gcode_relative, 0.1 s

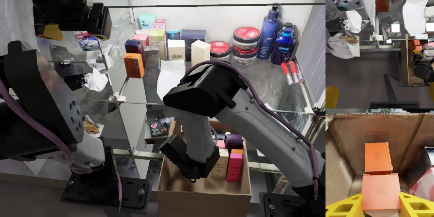R 267 48 -162, 81 4 -58, 7 -100 3, 31. L 197 278 305, 47 1 -88, 2 -100 0, 94. Camera -243 5 552, 68 18 -71, 16 -98 -8

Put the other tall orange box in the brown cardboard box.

T1 G91 G1 X-0.2 Y0.2 Z-2.7 A0.0 B0.0 C0.0 S23.8
